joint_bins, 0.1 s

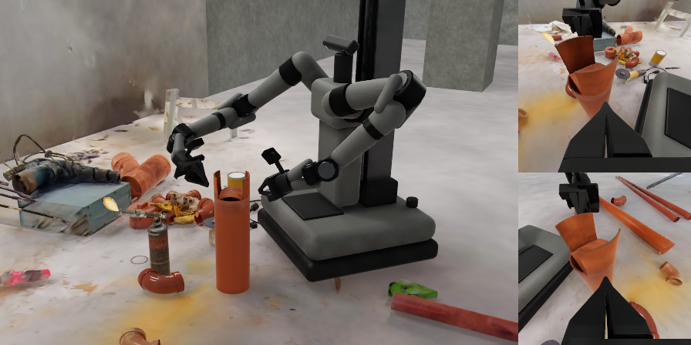R joints -45 24 -43 -75 23 -2 -86, 466 40 341, -41 79 -45, 89 45 -3, 0. L joints -16 115 -47 -143 53 -21 -23, 329 162 343, 41 -78 -46, -88 -48 2, 0. Camera 891 1625 974, -33 -88 -34, -94 35 0

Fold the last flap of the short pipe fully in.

125 119 128 141 126 122 122 0 127 126 126 123 126 132 139 0
